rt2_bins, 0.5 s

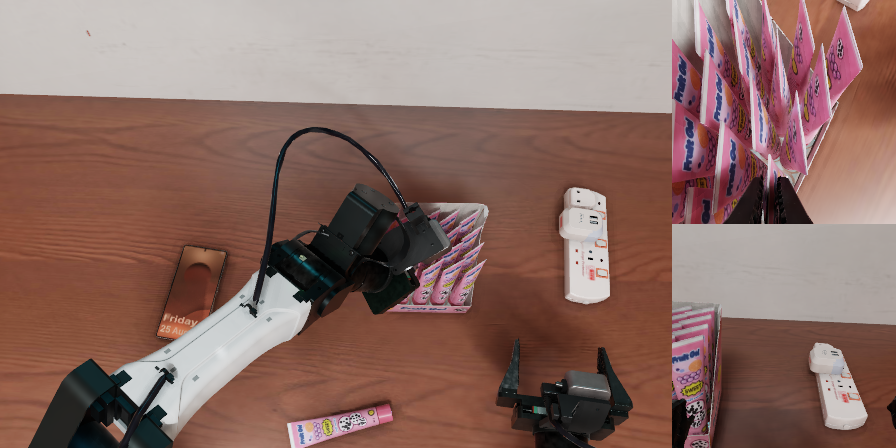R 242 -268 196, 99 -12 -6, -11 -98 15, 96. L 368 -91 158, 32 -60 -73, -89 -46 0, 5. Camera 75 -4 878, 44 2 -90, 4 -100 0

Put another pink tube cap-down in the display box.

0 128 128 128 128 128 128 0 129 128 123 128 130 127 255
